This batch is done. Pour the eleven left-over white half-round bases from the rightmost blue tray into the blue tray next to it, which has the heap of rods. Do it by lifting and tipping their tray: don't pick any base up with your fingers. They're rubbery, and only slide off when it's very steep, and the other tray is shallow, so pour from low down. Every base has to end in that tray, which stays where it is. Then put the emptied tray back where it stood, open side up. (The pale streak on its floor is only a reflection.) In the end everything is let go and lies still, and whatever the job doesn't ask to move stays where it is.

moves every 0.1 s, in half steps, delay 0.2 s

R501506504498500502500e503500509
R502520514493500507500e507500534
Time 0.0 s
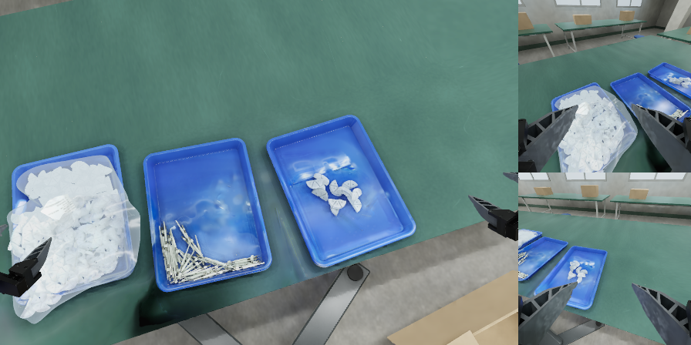C566 R600655314459558570586501550082e632576204 L406656294524557579596498472083e415613170

R499540528488502514500e510502564
R493560543482504521500e509512593
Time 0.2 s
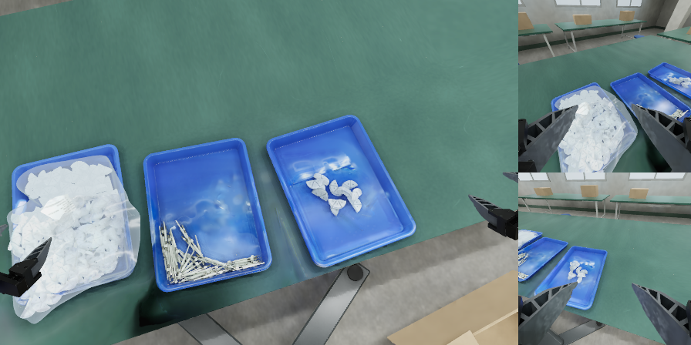C566 R600656315458558570587503550082e632576206 L406656294524557579596498472083e415613170

R483578554481504527500e504528612
R468590562481508531500e494548621
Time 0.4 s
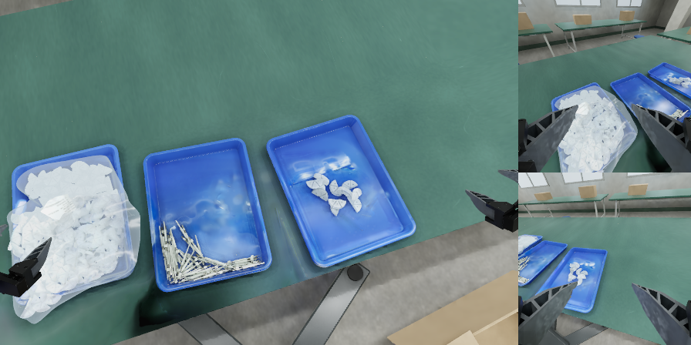C566 R600662320454558567587514547082e633577216 L406656294524557579596498472083e415613170

R456602560480512535500e483568615
R445606554484514536500e471582603
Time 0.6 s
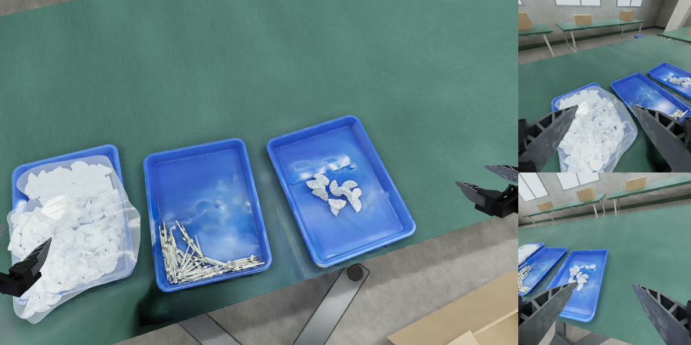C566 R599669327450557566587527542082e633581227 L406656294524557579596498472083e415613170

R444606544486516534500e464590583
R447598530489516531500e459588562
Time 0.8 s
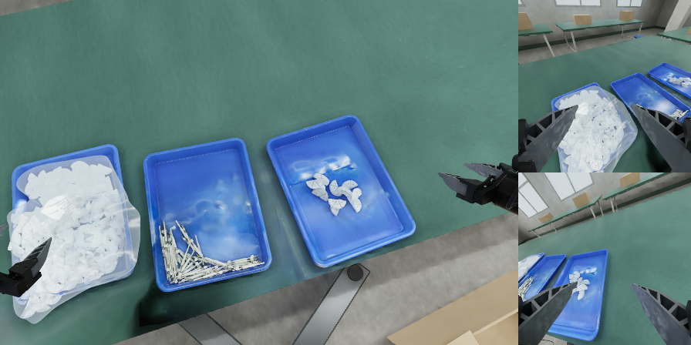C566 R595676332447554566585538537082e631587235 L406656294524557579596498472083e415613170

R459582516492514523500e465572541
R473554506496508513500e476546522
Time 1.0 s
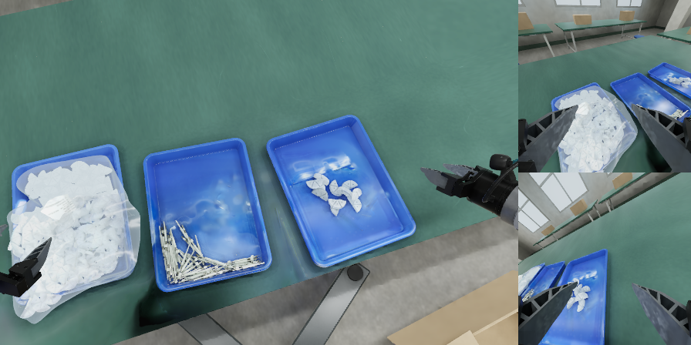C566 R590688338445549568581552528082e627597244 L406656294524557579596498472083e415613170

R486524500497502506500e489522508
R496506499
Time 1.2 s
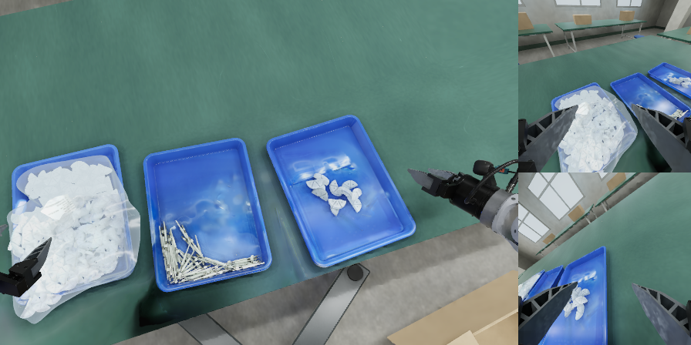C566 R587694339445547569579557524082e625602246 L406656294524557579596498472083e415613170

hold
hold
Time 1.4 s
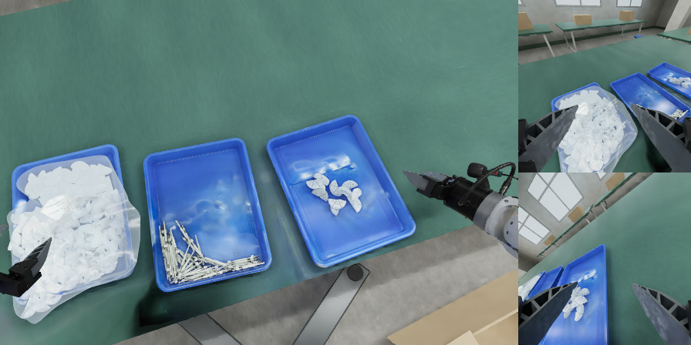C566 R586694339445547569578557524082e624603247 L406656294524557579596498472083e415613170

hold
hold
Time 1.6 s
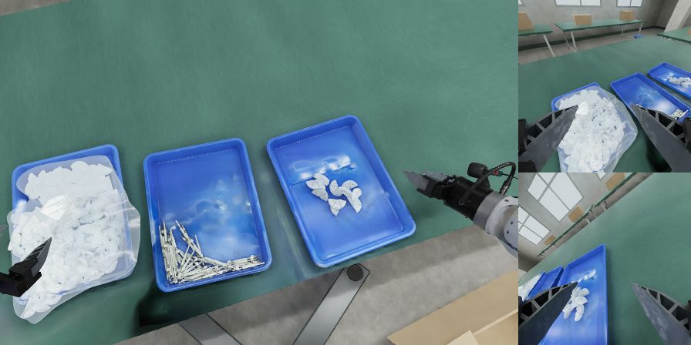C566 R586694339445547569578557524082e624603247 L406656294524557579596498472083e415613170

R489510504500500500460
R480518509500500500460
R465532519500500500460
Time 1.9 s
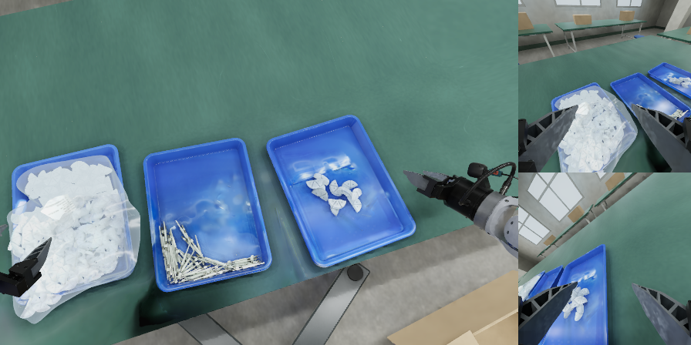C566 R586695339445547569578557524068e623604247 L406656294524557579596498472083e415613170

R457544525500500500476
R453546525500500502488
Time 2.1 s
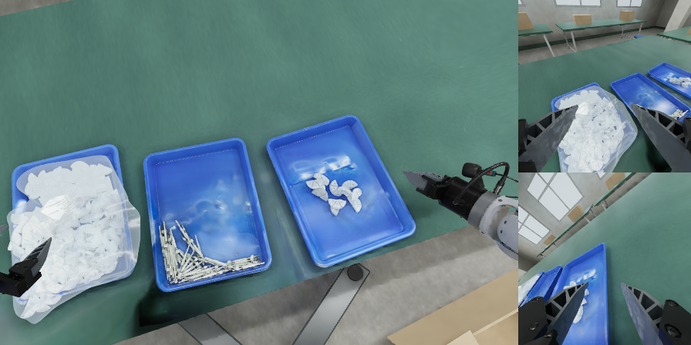C566 R583698341445547569579557524036e621606249 L406656294524557579596498472083e415613170

R456544523
R463534518
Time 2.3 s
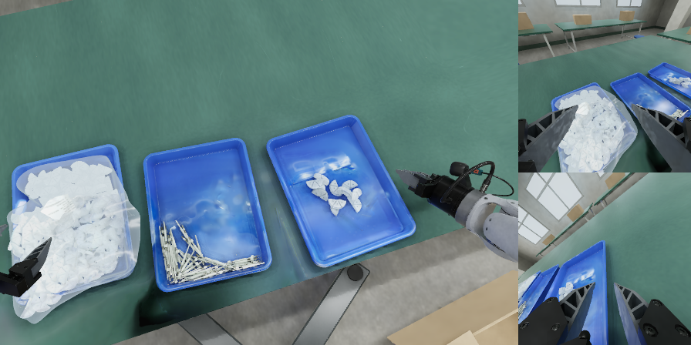C566 R579703343445547569579557523025e618610252 L406656294524557579596498472083e415613170

R469528515
R480518511
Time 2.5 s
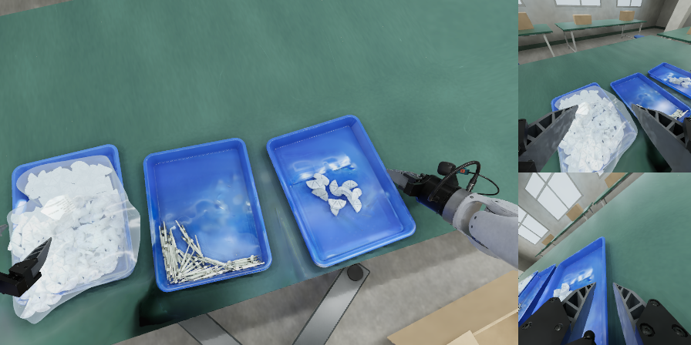C566 R575706345445547569578558523025e614614254 L406656294524557579596498472083e415613170

R487512508
R493506505
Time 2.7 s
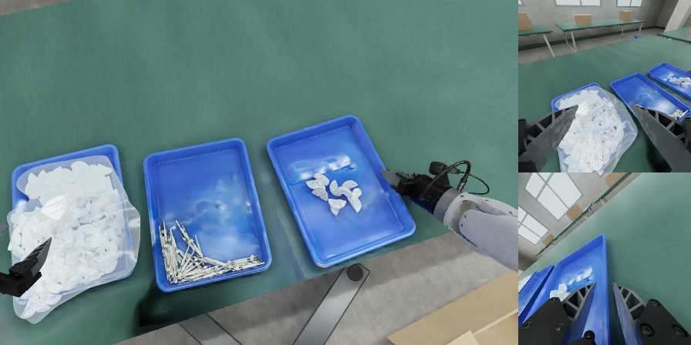C566 R573709346445547569578558524025e612616255 L406656294524557579596498472083e415613170

R495504503
R498502502500500500476
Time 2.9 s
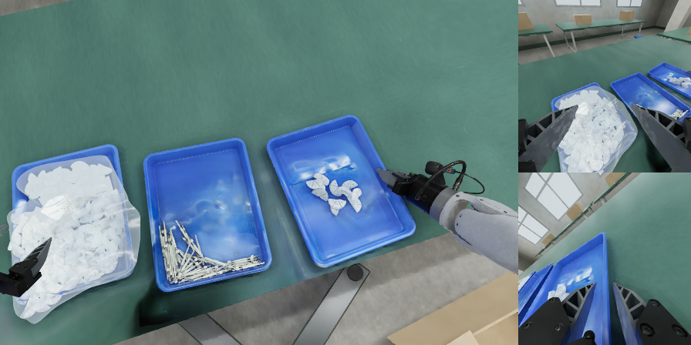C566 R572709347445547569578558524025e611617256 L406656294524557579596498472083e415613170

R500500500500500500476
R500500500500500500489
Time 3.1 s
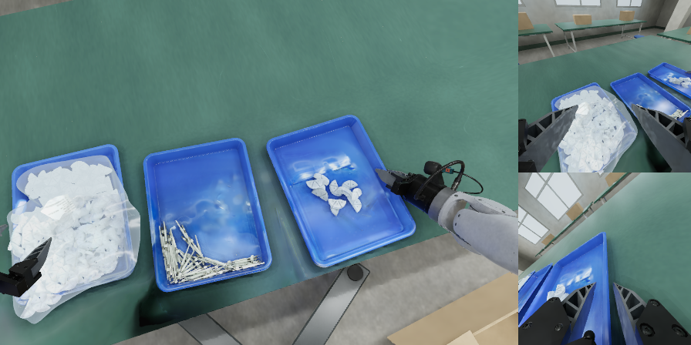C566 R572709347445547569578558524011e611617256 L406656294524557579596498472083e415613170

R500500500500500500495
R500500500500500500495
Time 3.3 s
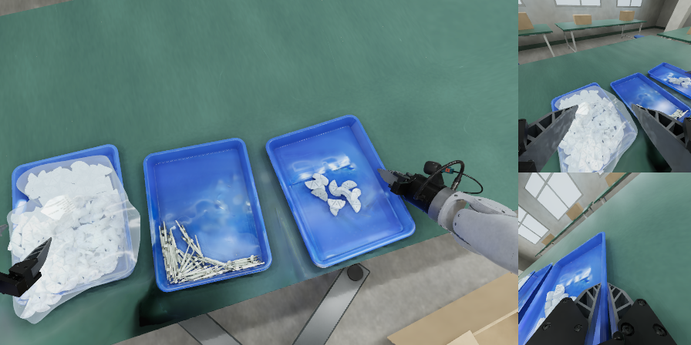C566 R572710347445547569578557524006e611617256 L406656294524557579596498472083e415613170

R500500500500500500495
hold
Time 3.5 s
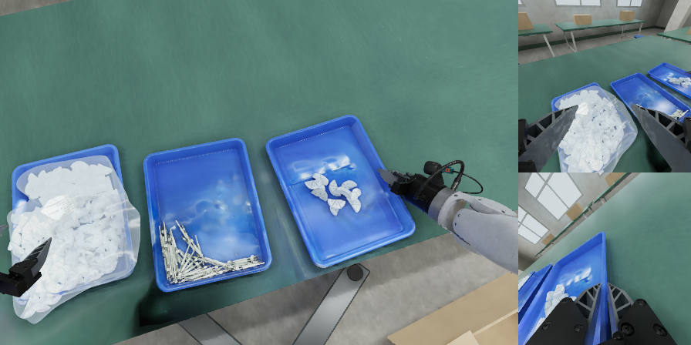C566 R572710347445547569578557524006e611617256 L406656294524557579596498472083e415613170

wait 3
R500494500
R500488500
R500468500
R502450502
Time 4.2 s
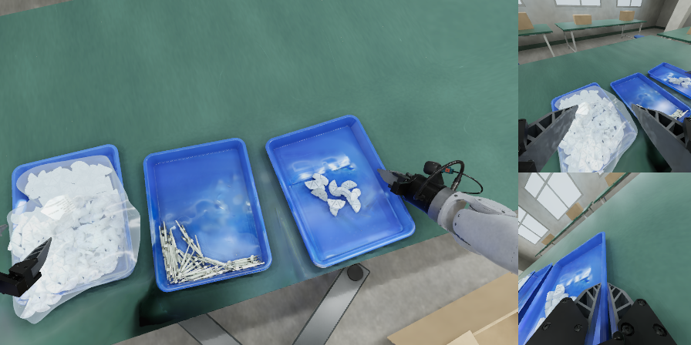C566 R572709347445547569578558523006e612616256 L406656294524557579596498472083e415613170

R495422505502500498495
R489404506
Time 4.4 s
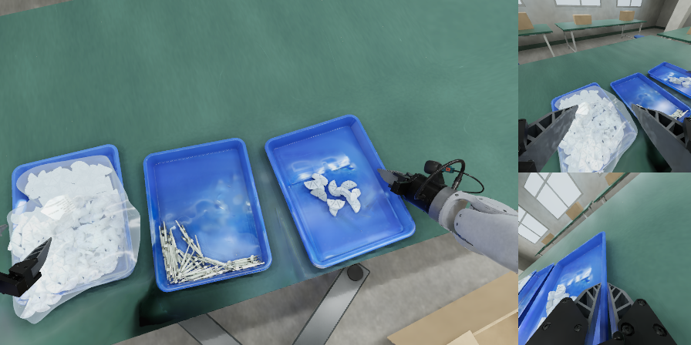C566 R571706346445548568578558523006e614614255 L406656294524557579596498472083e415613170

R454410509507502493495
R427426510508504487495
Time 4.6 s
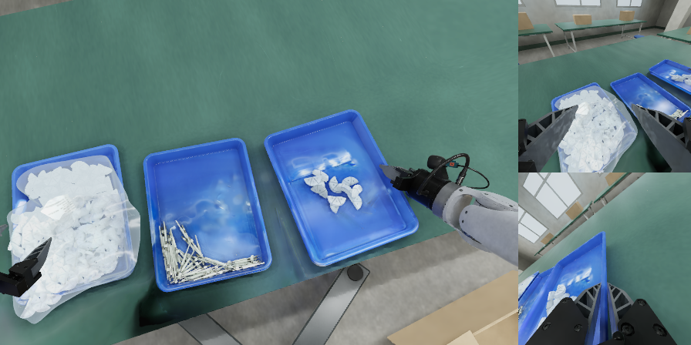C566 R570697346445549568579557523006e619608253 L406656294524557579596498472083e415613170

R396438505508502487495
R392446505508502485495
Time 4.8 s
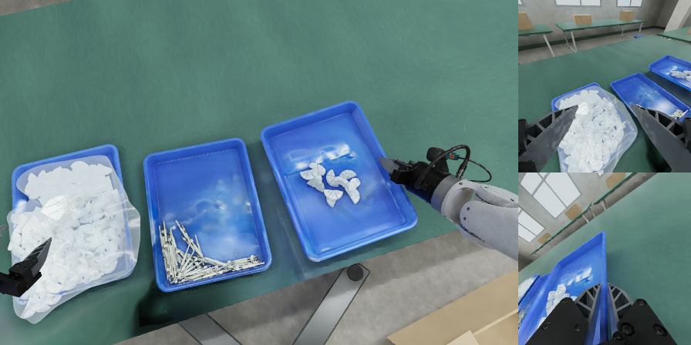C566 R563691347450551570583551522006e621604252 L406656294524557579596498472083e415613170

R396456503508500489495
R400460502507500493495
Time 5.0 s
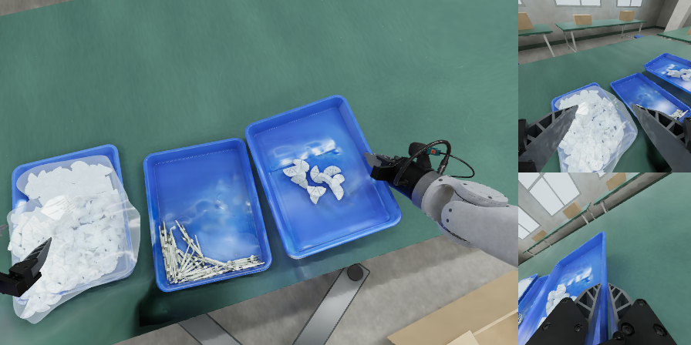C566 R554687347455553572587544522006e620603254 L406656294524557579596498472083e415613170

R433472503505500495495
R451478502502498498495
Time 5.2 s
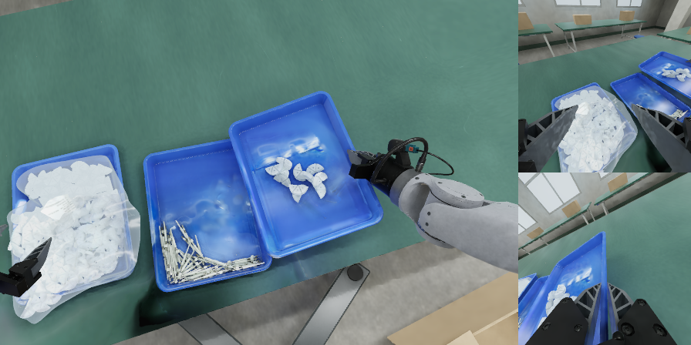C566 R545684347458553574589540522006e619604256 L406656294524557579596498472083e415613170

R479488503
R488490502
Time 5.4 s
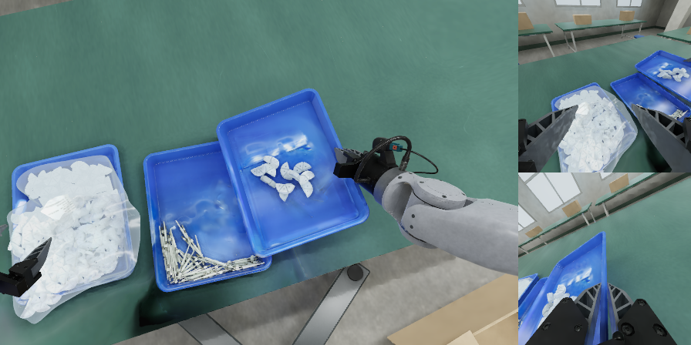C566 R541682347458553574589540523006e617604257 L406656294524557579596498472083e415613170

R495494503
R495494503
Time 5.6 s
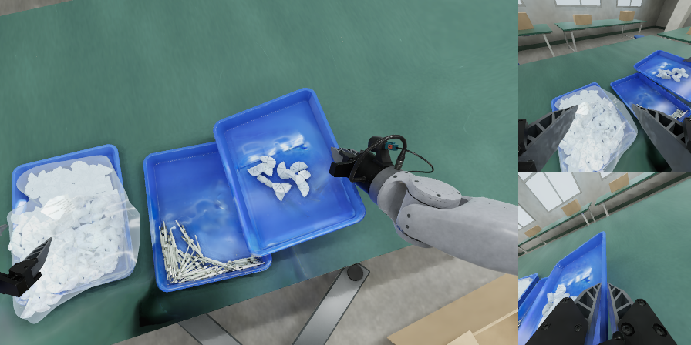C566 R540682347458553574589539523006e617604258 L406656294524557579596498472083e415613170

R497494504
R498494502
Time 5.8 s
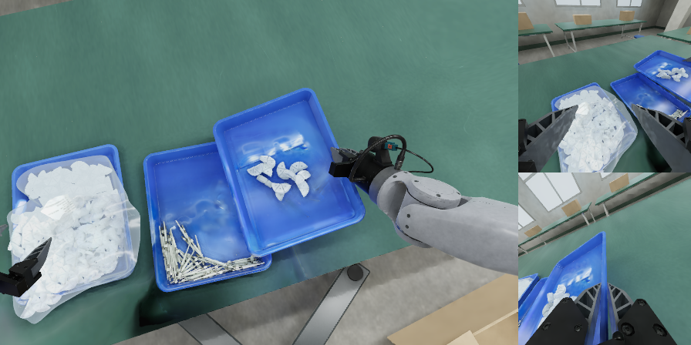C566 R539681347458553574589539523006e617604258 L406656294524557579596498472083e415613170

R498496502
hold
